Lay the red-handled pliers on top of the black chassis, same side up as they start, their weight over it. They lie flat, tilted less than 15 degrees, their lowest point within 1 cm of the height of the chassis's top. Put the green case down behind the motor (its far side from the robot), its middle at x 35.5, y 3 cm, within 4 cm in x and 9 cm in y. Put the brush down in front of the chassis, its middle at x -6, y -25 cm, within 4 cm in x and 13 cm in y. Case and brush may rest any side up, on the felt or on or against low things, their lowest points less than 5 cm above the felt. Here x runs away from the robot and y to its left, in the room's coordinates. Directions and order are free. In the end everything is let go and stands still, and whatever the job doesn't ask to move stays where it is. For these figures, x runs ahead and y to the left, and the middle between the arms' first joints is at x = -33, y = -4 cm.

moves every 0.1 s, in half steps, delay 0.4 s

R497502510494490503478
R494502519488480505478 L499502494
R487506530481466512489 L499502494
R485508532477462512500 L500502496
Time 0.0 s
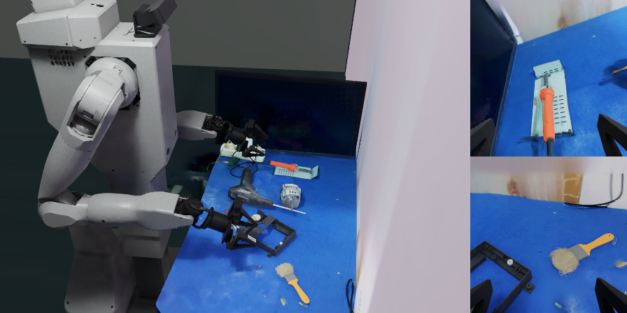C535 R516755507593537492491501400089e358742527 L530752631593536491478532408089e374741659

R488500521483472508500
R489500525481470508500
R487504531479466510500
R489502529483468510500
R490500519479468510500
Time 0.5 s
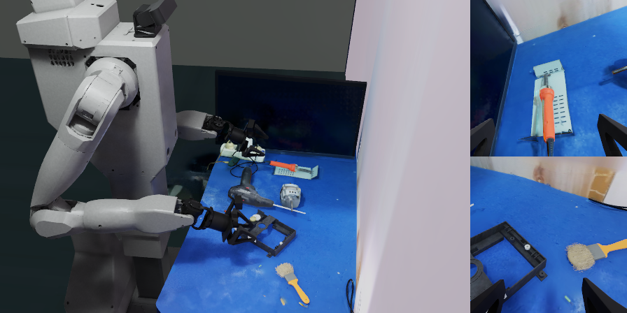C535 R514757513590543507512491401067e357741513 L530752631593536491478532408089e374741659

R489500533477460510500
R483502548475452513500
R484504538471450513500e559464373
R486504538469448513500e573460374
R484504542469446513500e588458378
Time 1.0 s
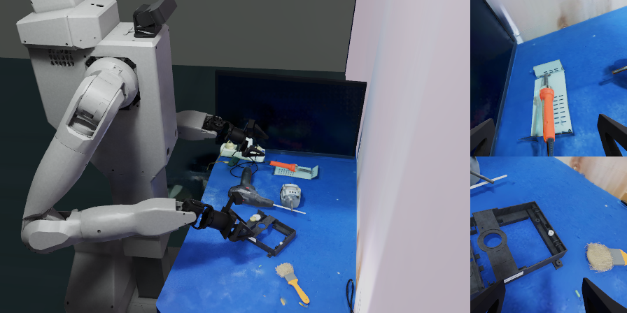C535 R510760520581554523539480410067e359736493 L530752631593536491478532408089e374741659

R486502540467446513500e599458385
R486502538467446515500e610458396
R490500535467446513500e617460411
R491500533467446513500e621464427
R488504537467444513500e627470443
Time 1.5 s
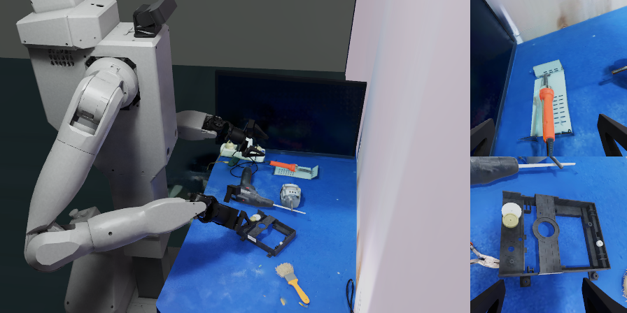C535 R505763531561569540572473436067e371730469 L530752630593536491478532408089e374741659

R486508540465440516500e634474456
R486508542462436518500e644480469
R484508544460432518500e653486482
R485512548456426521500e663490497
R481514552454420521500e670496510
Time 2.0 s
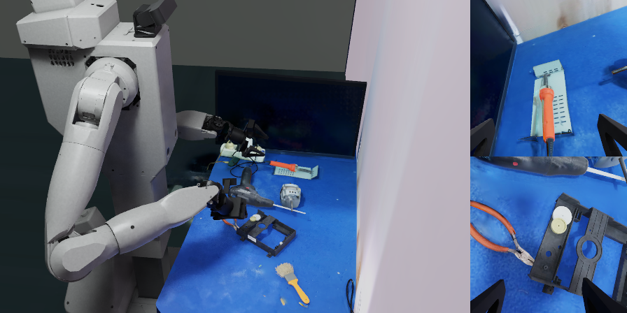C535 R500765541537582544592473472067e391724455 L530752630593536491478532408089e374741659

R480522554450416523500e678500526
R480530558448412524500e685502541
R482546556450414523500e676504550
R485562550452418521500e667504555
R494562535457434517500e638500546
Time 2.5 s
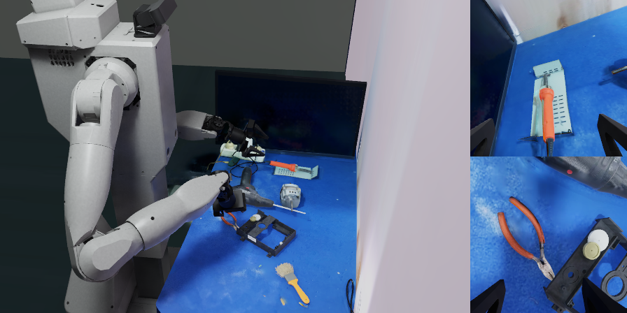C535 R496768548516591539598481504067e409723453 L530752630593536491478532408089e374741659

R500556522467450509500e608496535
R507538511476466504500e577494524
R515516505488482499500e546494513
R516496502
R510494497
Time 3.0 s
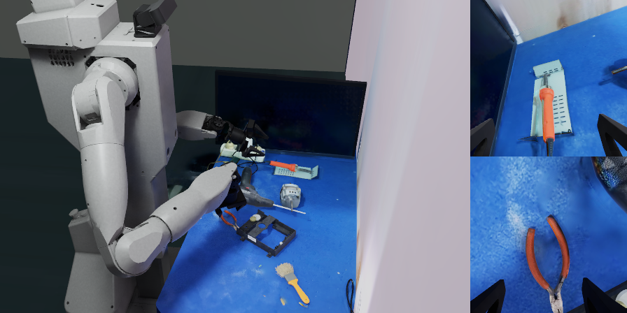C535 R492776556494597523592496540067e427725458 L530752630593536491478532408089e374741659

hold
hold
hold
hold
R496504504500498500500
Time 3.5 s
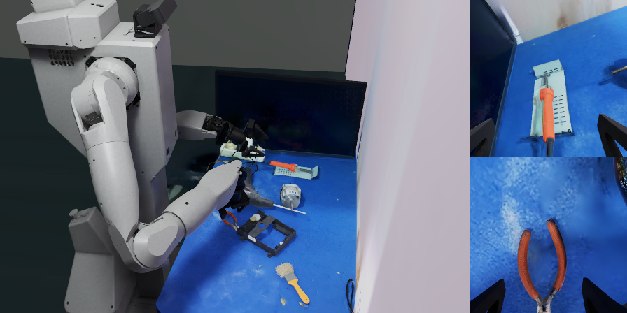C535 R494779558491598515587500550067e436724461 L530752630593536491478532408089e374741659

R495508507500496500500
R495510507
R497510506500496500500e514494499
R499512506e516492498
R502508502498496500500
R512506499
R508510499
R502512500
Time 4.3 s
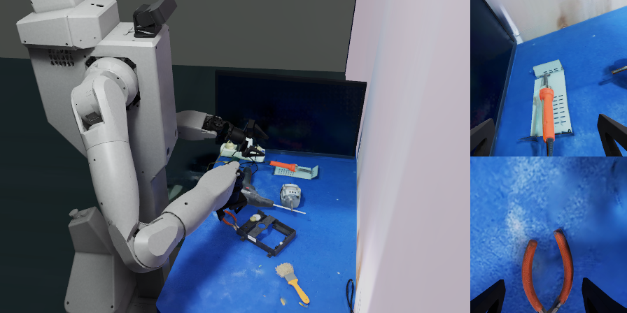C535 R491782559490598515585501553067e436724461 L530752630593536491478532408089e374741659

R502510502
R502510502
R500514502e508494497
R500514500e508494497
R502510498
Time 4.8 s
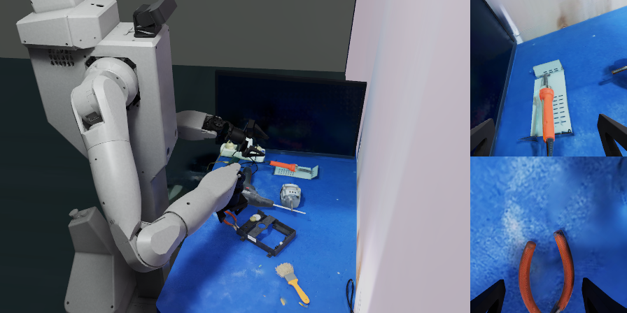C535 R492783559490599514584501554067e437723461 L530752630593536491478532408089e374741659

R504512500
R502512500
R500500500
R500500500500500500500
hold
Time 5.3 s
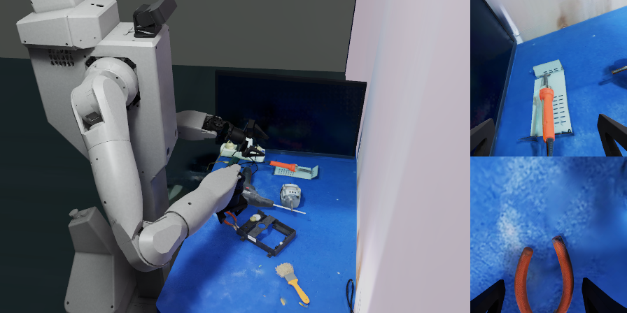C535 R492785559490599514584500555067e438723461 L530752630593536491478532408089e374741659

hold
R500502502500500500460
R500502502500500500460
R502502502500500498460
R504502500500500500460
R502502500500500500460
R502502500500500500460
